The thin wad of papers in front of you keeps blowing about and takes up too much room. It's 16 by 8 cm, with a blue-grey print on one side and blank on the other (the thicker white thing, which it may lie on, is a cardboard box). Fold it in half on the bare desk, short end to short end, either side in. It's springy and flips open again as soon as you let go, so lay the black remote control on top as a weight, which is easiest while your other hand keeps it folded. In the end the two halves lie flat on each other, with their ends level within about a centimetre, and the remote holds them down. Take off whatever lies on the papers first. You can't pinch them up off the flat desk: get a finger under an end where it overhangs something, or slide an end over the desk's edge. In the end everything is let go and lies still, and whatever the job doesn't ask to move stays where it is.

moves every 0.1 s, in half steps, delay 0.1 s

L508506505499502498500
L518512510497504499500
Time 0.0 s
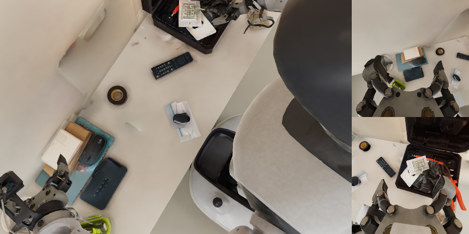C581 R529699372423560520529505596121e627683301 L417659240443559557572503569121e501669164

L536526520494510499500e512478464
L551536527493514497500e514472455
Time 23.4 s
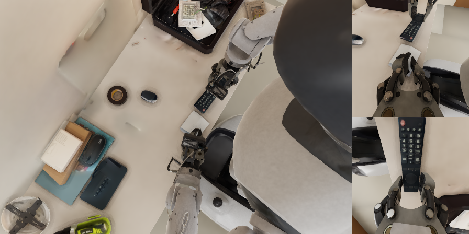C581 R536737314478593471420500560043e623662355 L518735275522538590597501476000e498661156

R458496446 L503506498
R450498437497498502490 L503502498
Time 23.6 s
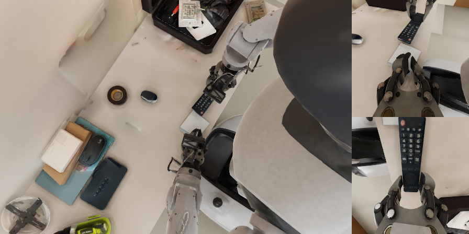C581 R534736311478593471420500560043e622664354 L518736275522538590597501476000e498661156

R450498437 L503502498
R451498441 L503502498
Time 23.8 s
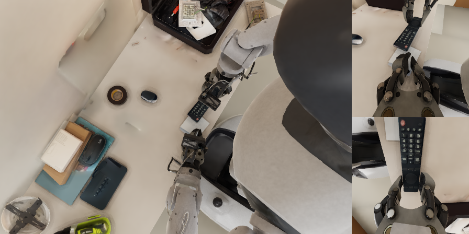C581 R528737304478593471420500560043e616671349 L518736275522538590597501476000e498662157

R458498446498498501490 L503502498
R467498459 L503502498
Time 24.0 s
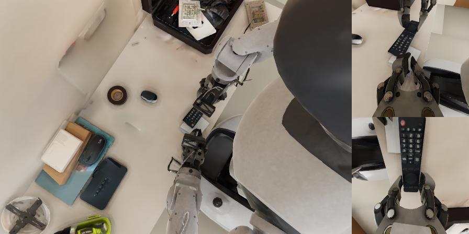C581 R525737300478593471420500560043e613675347 L518736275522538590597501476000e498662157

R472500468
R478502474
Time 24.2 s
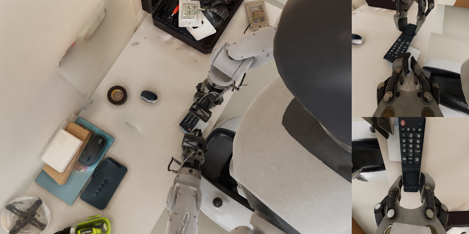C581 R522737297478593470419500559043e609678344 L518736275522538590597501476000e498662157

R481502474
R484502479e477502505
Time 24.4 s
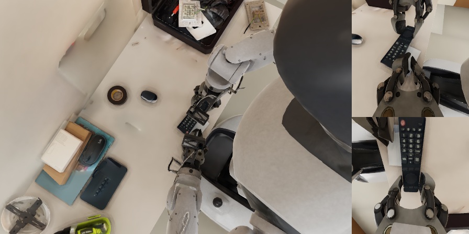C581 R520737294478593470419500559043e607679343 L518736275522538590597501476000e498662156

R488500484e480496513
R492502491
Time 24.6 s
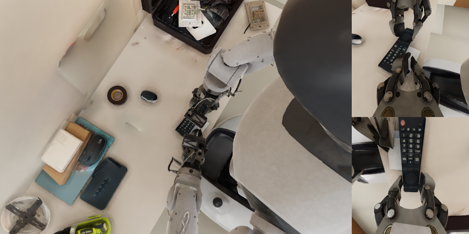C581 R519738293478593470419500559043e605679344 L518736274522538590597501476000e498662156

R493506493
R494506490
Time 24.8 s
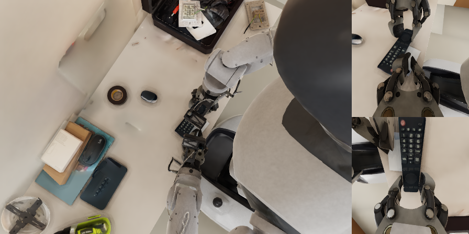C581 R519738292478593470419500559043e604679344 L518736274522538590597501476000e498662156

R494506490
R495504492e489496509
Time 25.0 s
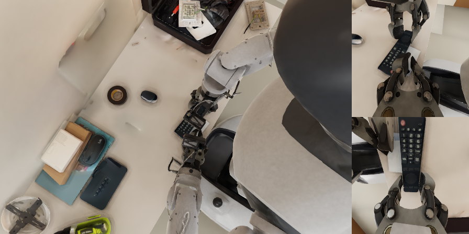C581 R519739292478593470419500559043e604679344 L518736274522538590597501476000e498662156

R497504495e490492514
hold
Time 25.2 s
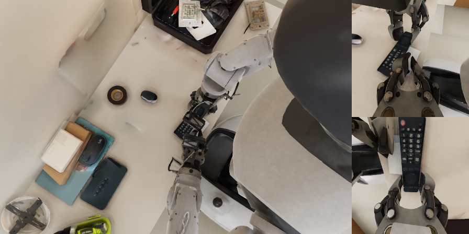C581 R518739291478593470419500559043e603679344 L518736274522538590597501476000e498662156

hold
hold
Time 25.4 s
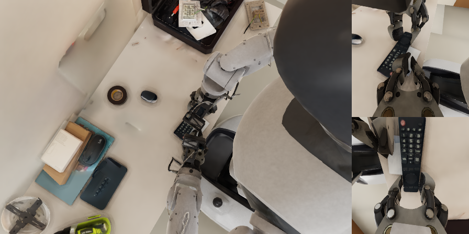C581 R518740291478593470419500559043e602679345 L518736274522538590597501476000e498662156

hold
R498500501500498500523
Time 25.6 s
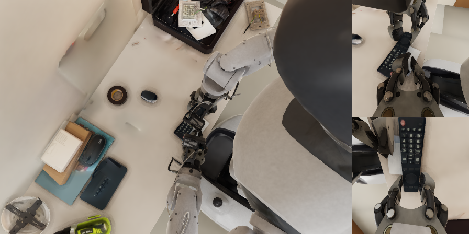C581 R518740291478593470419500559043e602679345 L518736274522538590597501476000e498662156

R498500501500498500523
R500500500500500500520 L500494496
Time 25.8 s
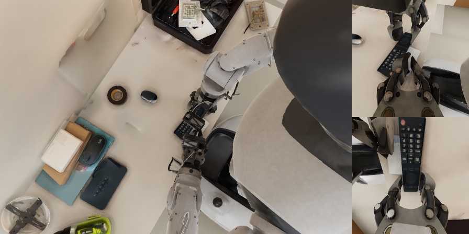C581 R518740291478593470419500559061e602679345 L518736274522538590597501476000e498661156

R501500497500500500505 L499490491
R502486499 L493478481
